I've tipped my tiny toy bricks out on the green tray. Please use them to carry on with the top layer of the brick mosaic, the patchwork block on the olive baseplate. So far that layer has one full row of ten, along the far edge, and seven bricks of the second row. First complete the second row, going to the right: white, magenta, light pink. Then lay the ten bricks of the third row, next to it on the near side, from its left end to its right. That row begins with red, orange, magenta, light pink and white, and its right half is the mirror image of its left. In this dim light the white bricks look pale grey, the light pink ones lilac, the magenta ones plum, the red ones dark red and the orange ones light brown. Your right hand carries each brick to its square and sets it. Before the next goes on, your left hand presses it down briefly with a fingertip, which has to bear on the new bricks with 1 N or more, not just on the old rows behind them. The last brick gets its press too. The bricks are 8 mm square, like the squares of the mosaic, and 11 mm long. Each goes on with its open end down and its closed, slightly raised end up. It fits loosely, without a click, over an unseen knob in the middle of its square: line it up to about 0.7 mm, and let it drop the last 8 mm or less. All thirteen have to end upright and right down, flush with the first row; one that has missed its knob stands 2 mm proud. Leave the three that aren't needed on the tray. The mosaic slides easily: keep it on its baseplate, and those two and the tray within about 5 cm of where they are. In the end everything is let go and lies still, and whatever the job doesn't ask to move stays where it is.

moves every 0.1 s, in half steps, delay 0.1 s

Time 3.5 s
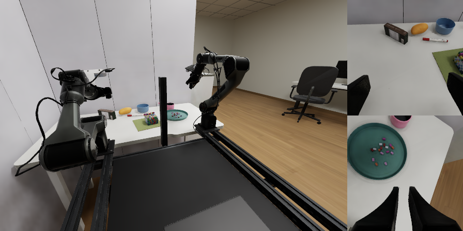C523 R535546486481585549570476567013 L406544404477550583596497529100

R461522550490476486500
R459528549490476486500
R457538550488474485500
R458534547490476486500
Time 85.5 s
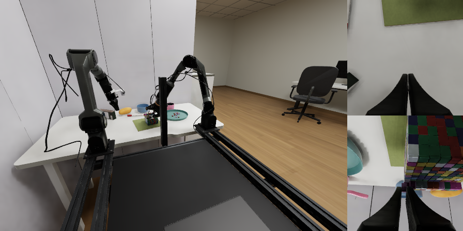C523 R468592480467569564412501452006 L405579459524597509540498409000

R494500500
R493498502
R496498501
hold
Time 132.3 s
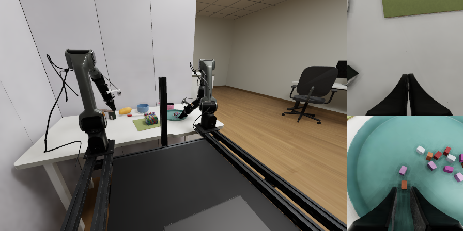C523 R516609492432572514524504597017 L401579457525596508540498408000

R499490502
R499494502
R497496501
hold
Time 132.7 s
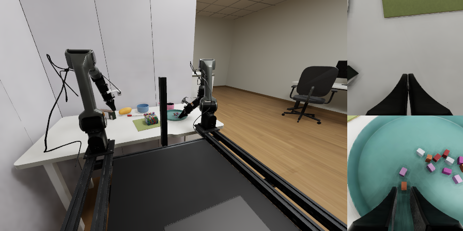C523 R516608492432572515524503597017 L401579457525596508540498408000

hold
R498502499
R496506499
R496508499
R496510499
R497512497
R497512497
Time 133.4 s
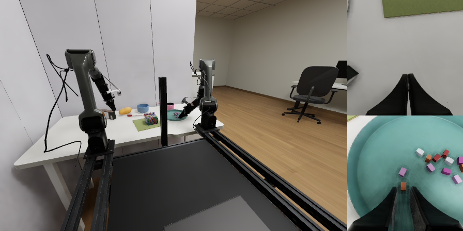C523 R516608492432572515524502597017 L401579457525596508540498408000

R497510497
R497508497
R496506499
R496506499
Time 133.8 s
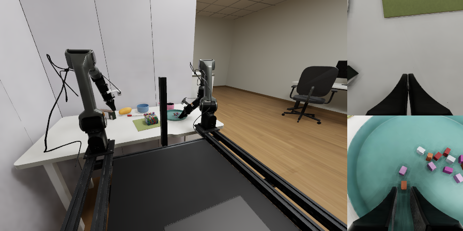C523 R516609492433572515524502597017 L401579457525596508540498408000

R496504499
R497504497
R499504497
R499504497
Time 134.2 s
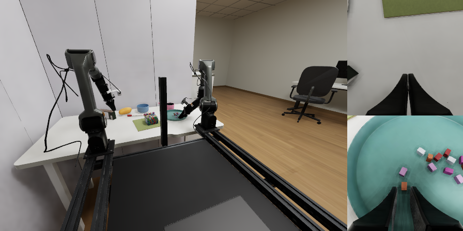C523 R516609492432572515524502597017 L401579457525596508540498408000

R501504498
R501504498
R503504499
R503502499499500497490
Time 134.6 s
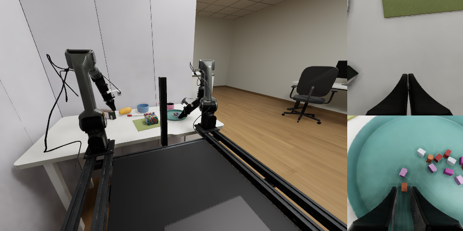C523 R515609492431571515524502597017 L401579457525596508540498408000

R503502499499500497490
hold
R504502501
R504502499
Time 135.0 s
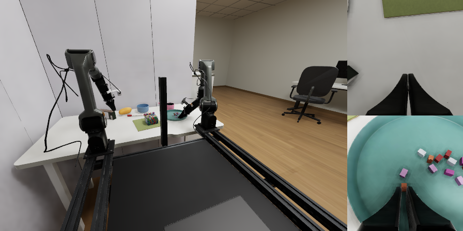C523 R515609492431571515524502597006 L401579457525596508540498408000

R504502501
R504502501
R502502501
R502478501
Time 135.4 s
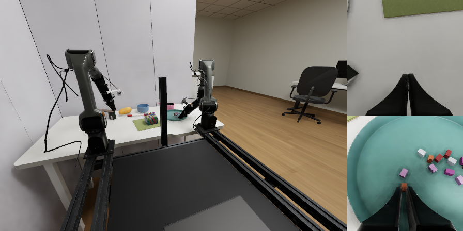C523 R515609492431571515524503597006 L401579457525596508540498408000

R502452501
R498440499512496489500
R489434500525494483500
R479438495533488480500
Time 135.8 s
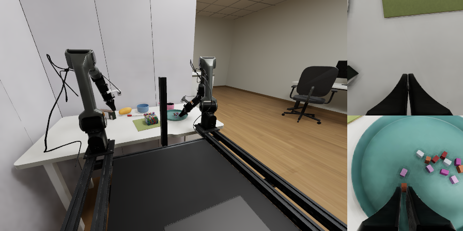C523 R516604492436575516523499597006 L401579457525596508540498408000

R473440493535486479500
R462442489535484480500
R452444485534484482500
R438448478533482486500
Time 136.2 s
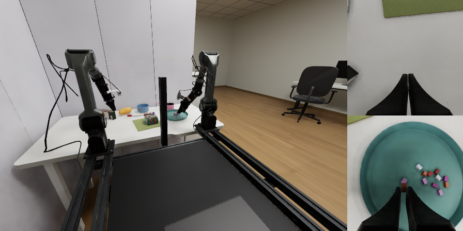C523 R513597490445580524512479597006 L401579457525596508540498408000

R431450473530480487500
R447462481522486493500
R443466480518486496500
R430464482520484497500
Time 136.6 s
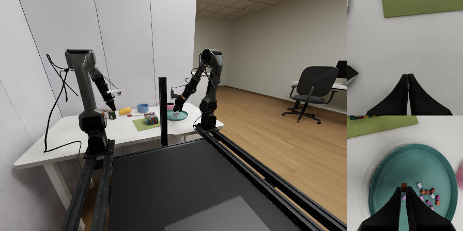C523 R503592485452582531494462592006 L401579457525596508540498408000

R424462480520482497500
R419462478520482497500
R418468475520484497500
R414472472518486496500
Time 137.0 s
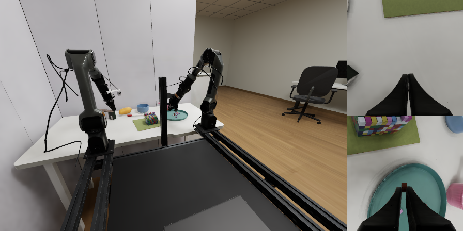C523 R493588481454582535482453586006 L401579457525596508540498408000

R413480471518490496500
R411484471519492494500
R413486471519494494500
R413490469522498493500
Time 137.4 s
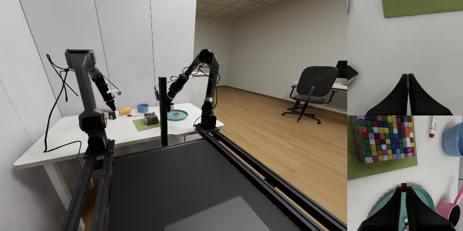C523 R479586475455580540472445579006 L401579457525596508540498408000

R415494470521504495500
R423496473519506494500
R443496482511506498500
R454498486511510498500
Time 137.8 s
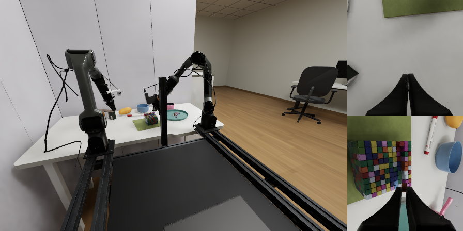C523 R466587471460576551468436570006 L401579457525596508540498408000

R459500490513510498500
R460500488513510498500
R465500490511510500500
R471500492508510501500
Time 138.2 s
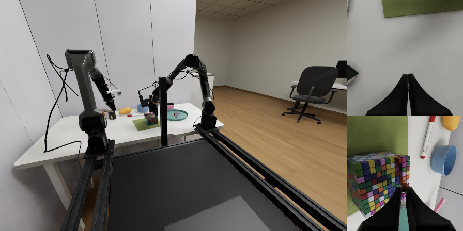C523 R460588469465572559469431565006 L401579457525596508540498408000

R479498495504508501500
R485496495518474474500
R491496497530438445500
R491496497543412422500
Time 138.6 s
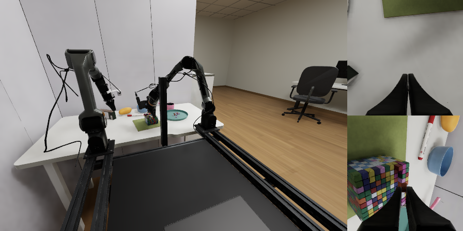C523 R458588469468570564460429558006 L401579457525596508540498408000

R491496497546402412500
R491496497547402410500
R491496497547400410500
R492496497547402410500
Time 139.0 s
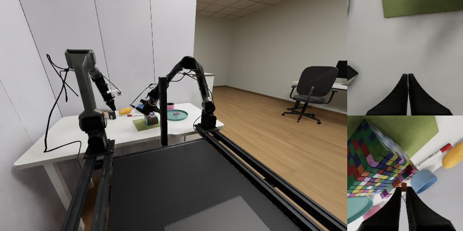C523 R458589469468569564411454505006 L401579457525596508540498408000

R492496497547400410500
R487500500531432441500
R483504500514464471500
R480506502502490494500
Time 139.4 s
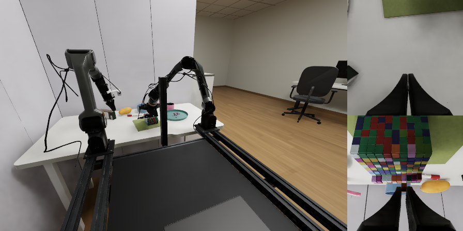C523 R459589469468569565410500456006 L400579457525596508540498408000

R477506505
R482502504
R486500504
R489496500
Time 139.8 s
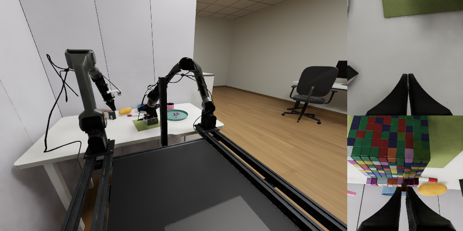C523 R457590469468569565411502454006 L400579457525596508540498408000

R489496500
R489496500
R489496500
R489498500
R492498499
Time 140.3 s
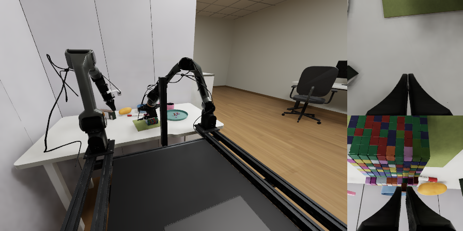C523 R457590470467569565411502454006 L400579457525596508540498408000

R494498498
hold
hold
hold
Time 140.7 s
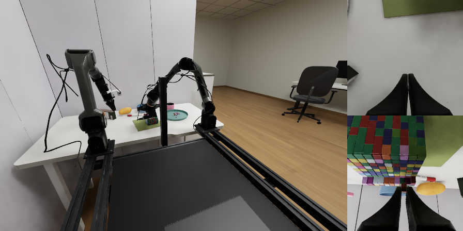C523 R456590469466569564412501453006 L400579457525596508540498408000

hold
R500506500
R500512500
R502510501
R502514501
R499518502
R499516504
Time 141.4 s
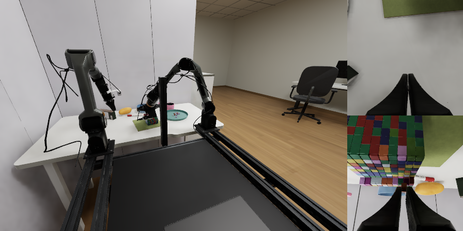C523 R455591470466569564412501452006 L400579457525596508540498408000

R497512503
R497506503
R497504501
R500504500
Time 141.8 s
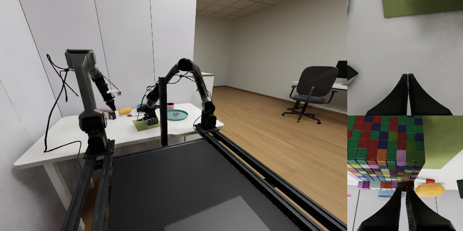C523 R455592470466569564412501452006 L400579457525596508540498408000

R500506500
R500506500
R500506500
R502504501
hold
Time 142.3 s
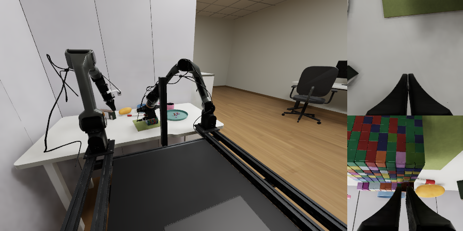C523 R454593470466569564412501452006 L400579457525596508540498408000

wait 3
R500500500
R497500501
R495498502
R493496502
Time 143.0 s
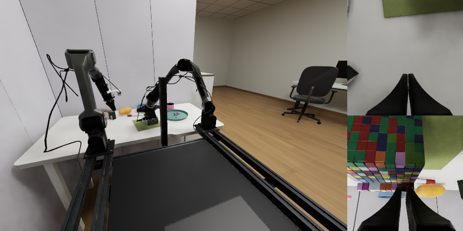C523 R454593470466569564412501453006 L400579457525596508540498408000

R496496501
hold
hold
hold
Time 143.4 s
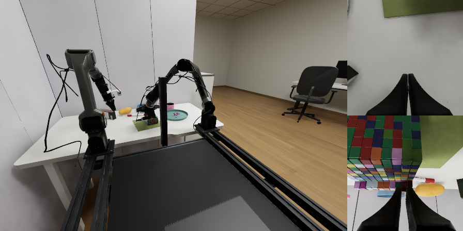C523 R453592470466569564412500453006 L400579457525596508540498408000

R500500500499500497505
R500500500499500497505
hold
hold
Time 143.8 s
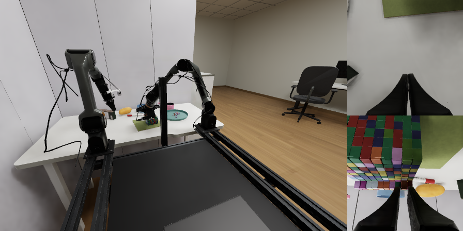C523 R454592470466570564412501453010 L400579457525596508540498408000

hold
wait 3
R502488494
R504476489
R505462485
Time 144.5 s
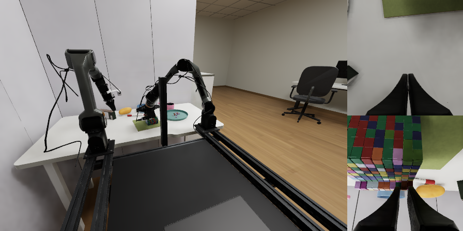C523 R454592470467570563412501453010 L400579457525596508540498408000

R506446483
R522452497495512502500
R540464512484522503500
R558478529478532501500
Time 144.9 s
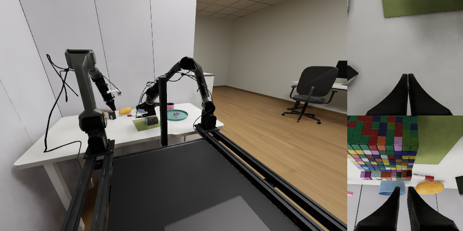C523 R455587468468572562411500455010 L400579457525596508540498408000

R568486541475536498500
R576494548475538498500
R582498550478538496500
R584502551478540496500
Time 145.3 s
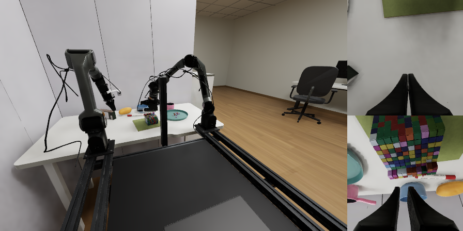C523 R463585474478579557404495471010 L400579457525596508540498408000

R586506550478540496500
R561504532486526497500
R553506525488522498500 L528502512502510501500
R553506525488524498500 L555502524504520501500
